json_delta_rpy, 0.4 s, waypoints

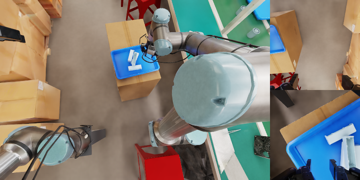R 506 -192 66, 1 1 -100, 38 92 1, 41. L 375 359 424, 48 -1 -87, 3 100 0, 88. Camera 68 -3 764, 27 -9 -96, -11 -99 6

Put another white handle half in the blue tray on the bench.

{"right": {"position": {"x": 46.3, "y": 89.8, "z": -17.8}, "rotation": {"roll": 0.0, "pitch": 0.0, "yaw": 7.1}}}
